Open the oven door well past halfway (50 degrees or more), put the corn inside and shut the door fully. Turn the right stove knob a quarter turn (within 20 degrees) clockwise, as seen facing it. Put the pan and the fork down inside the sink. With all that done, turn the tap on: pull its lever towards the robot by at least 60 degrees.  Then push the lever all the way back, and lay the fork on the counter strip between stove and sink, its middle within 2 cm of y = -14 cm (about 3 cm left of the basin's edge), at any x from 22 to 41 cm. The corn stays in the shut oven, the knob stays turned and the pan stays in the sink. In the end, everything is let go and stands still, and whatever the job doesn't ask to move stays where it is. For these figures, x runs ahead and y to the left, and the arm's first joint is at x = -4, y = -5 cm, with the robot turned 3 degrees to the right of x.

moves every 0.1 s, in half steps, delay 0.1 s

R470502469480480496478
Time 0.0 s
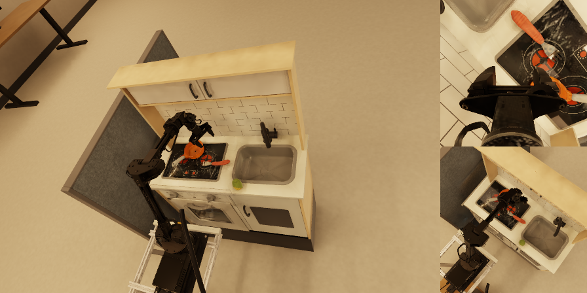C548 R418693424519598510417521448056

R440512432456460491478
R412510413441442489488
R395510406435434489500
R392508402432430490500
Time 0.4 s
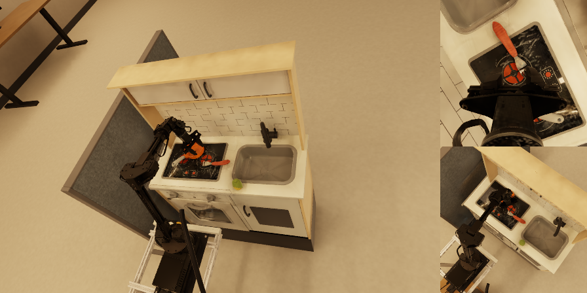C548 R406694412526596488437507423035

R393508400432430492500
R400514404432430492500
R408520407429428488500
R419526416429430488500
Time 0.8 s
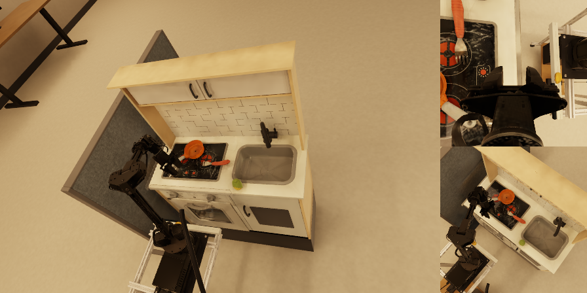C548 R386695393544582463479469407035

R426532426429430486500
R430550436428432486500
R430562445428434486500
R447582461432438476500
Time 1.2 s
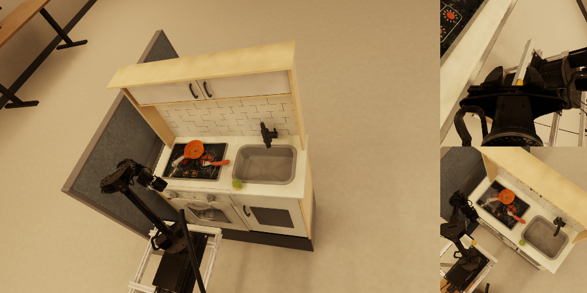C548 R371702380569559459517431430035

R463594475438438466500
R484618493449438462500
R498636505458440462500
R517642510463446460500
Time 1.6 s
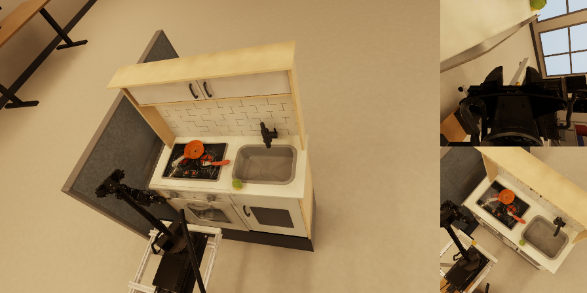C548 R363721378594528479521407469035

R532644512467448461500
R548630506469456467500
R557618499472462470500
R576576501479480478500
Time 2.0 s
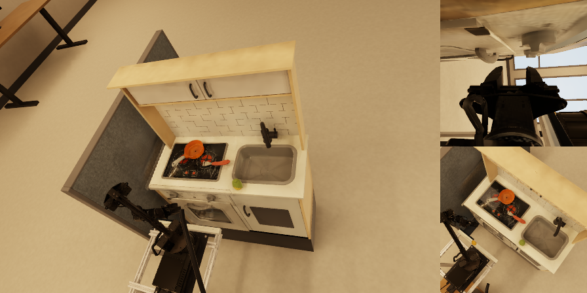C548 R368747382599505512506401492035

R591538501487496485500
R577514503494504493500
R566506505495508496500
R541504501497506497465
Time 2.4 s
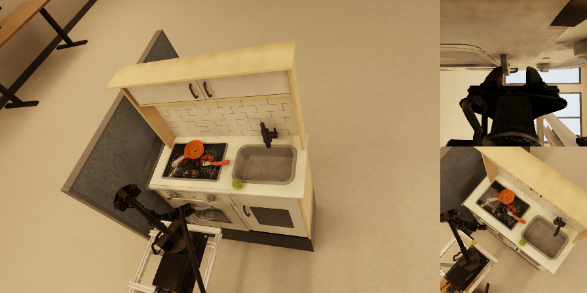C548 R379755384598500521501400498035

R525502493497506497465
R517500492497504497480
R517494492499506493493
R515494491499506493493
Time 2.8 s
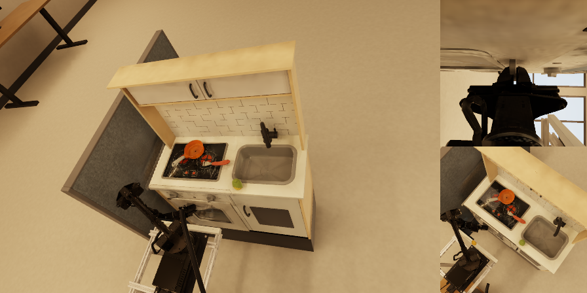C548 R381757385597504522504400500008

R515492491499504493493
R515494491498504495493
R512496492498504495493
R509496495
R511496494
R509496495
R509494495
R509496495
R509496495
R511494494
R509494495
R509496495
R509496495
R510496493
R496494479500516496493
R482492461498530495493
R469494441498546495493
R464494434498554495493
R453494433498558495493
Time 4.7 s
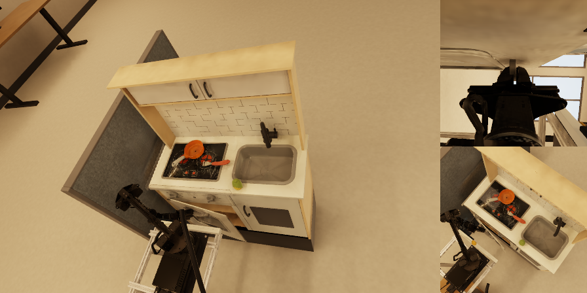C548 R377757378600504500504400500008

R445496436498560495493
R442496444501562494493
R439494451501564494493
R432496457501564494493
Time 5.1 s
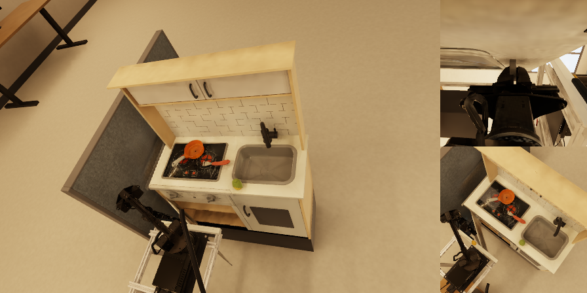C548 R366757367592504460504400499008

R427496463499564493493
R424496473497562492493
R422496479497562492493
R431494489497554492493
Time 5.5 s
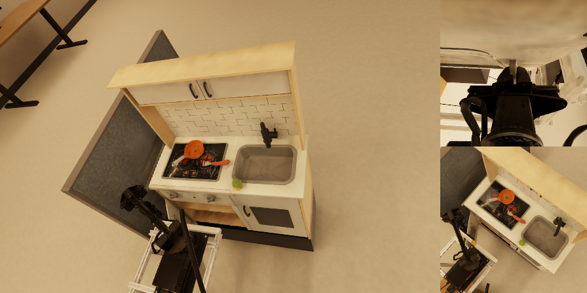C548 R351757361565506424505400497008

R441494496497546492493
R469496497497524492523
R487496494498506495524
R494496493497498501517
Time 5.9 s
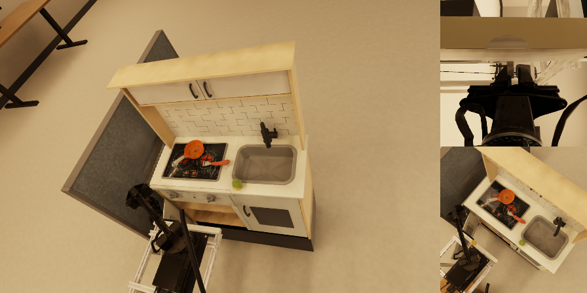C548 R343756361541500409498400500020

R495502496
R495504498
R495504498
R496502498
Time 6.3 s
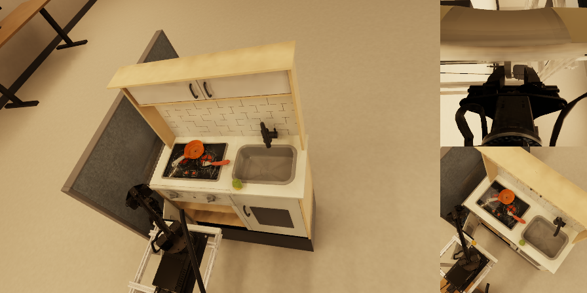C548 R343756360541498409497400501030

R496502498
hold
hold
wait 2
R488496523516496507525
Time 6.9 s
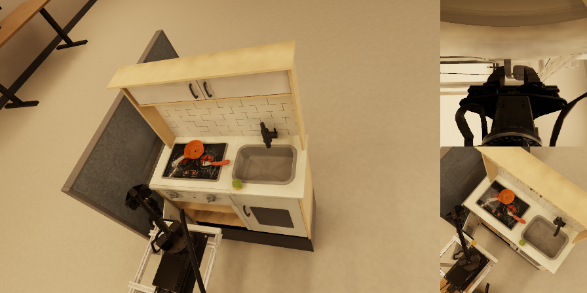C548 R342756360542498409497400501030

R475494548532492512525
R461476564548502521514
R454464569560512527500
R452444573564522528500
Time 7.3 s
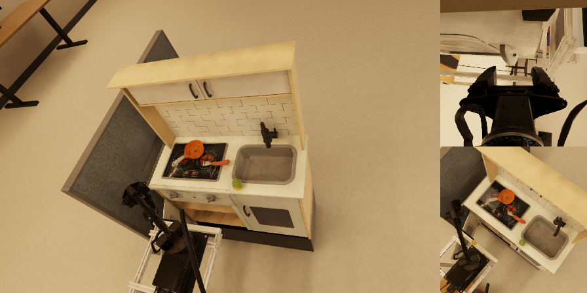C548 R336754367541523412509403479054

R453436571563528530500
R464420576561532529500
R473406580560536527500
R490386583558540521500
